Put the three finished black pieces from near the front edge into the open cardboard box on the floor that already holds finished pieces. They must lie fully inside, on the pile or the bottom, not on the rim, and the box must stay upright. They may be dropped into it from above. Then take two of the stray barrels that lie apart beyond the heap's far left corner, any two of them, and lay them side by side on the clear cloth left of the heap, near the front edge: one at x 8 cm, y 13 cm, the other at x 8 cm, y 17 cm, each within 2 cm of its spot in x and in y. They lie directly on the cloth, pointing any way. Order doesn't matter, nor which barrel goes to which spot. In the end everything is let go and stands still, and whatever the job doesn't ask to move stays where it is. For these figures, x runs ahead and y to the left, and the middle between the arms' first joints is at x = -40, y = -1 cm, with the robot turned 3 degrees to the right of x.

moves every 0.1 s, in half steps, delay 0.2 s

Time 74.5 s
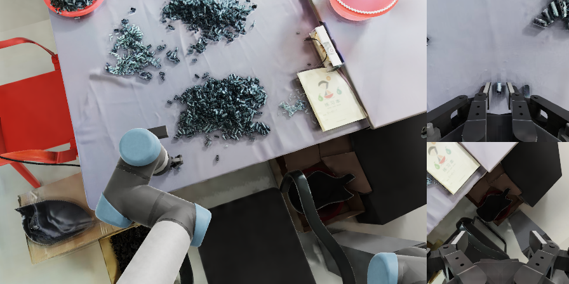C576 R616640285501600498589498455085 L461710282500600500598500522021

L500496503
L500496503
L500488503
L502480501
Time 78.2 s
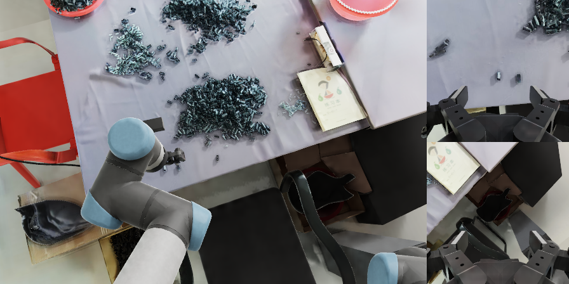C576 R616640285501600498589498455085 L461695282500600500598500522085

done
